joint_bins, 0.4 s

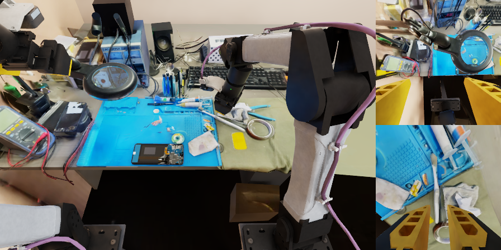R joints 13 117 89 -55 -6 -46, 398 -140 66, 9 13 -99, 86 -51 1, 26. L joints 12 77 97 -84 5 12, 272 291 316, 46 0 -89, -2 -100 -1, 93. Camera -69 -14 560, 62 0 -78, -1 -100 0

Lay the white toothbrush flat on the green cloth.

128 129 128 128 127 128 66 128 128 128 128 128 128 255
